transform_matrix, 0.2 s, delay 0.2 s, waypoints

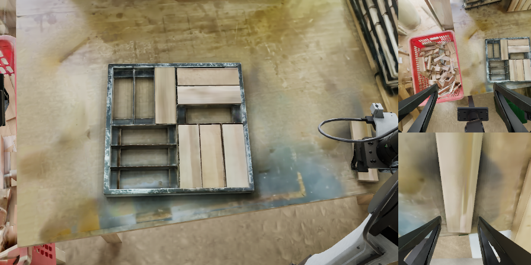R 267 -449 22, 3 1 -100, -4 -100 -1, 65. L 271 276 321, 47 1 -88, 0 -100 -1, 98. Camera -2 4 852, 38 -9 -92, -3 -100 8
right matrix: 0.999 -0.042 0.029 0.267 -0.043 -0.999 0.009 -0.449 0.029 -0.010 -1.000 0.022; gripper: 0.065
left matrix: 0.880 0.004 0.474 0.271 -0.003 -1.000 0.012 0.276 0.474 -0.012 -0.880 0.321; gripper: 0.098

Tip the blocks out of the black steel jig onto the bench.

right matrix: 0.999 -0.040 0.031 0.276 -0.040 -0.999 0.011 -0.416 0.031 -0.012 -0.999 0.088; gripper: 0.066
left matrix: 0.842 0.019 0.539 0.273 0.085 -0.992 -0.098 0.284 0.533 0.128 -0.836 0.330
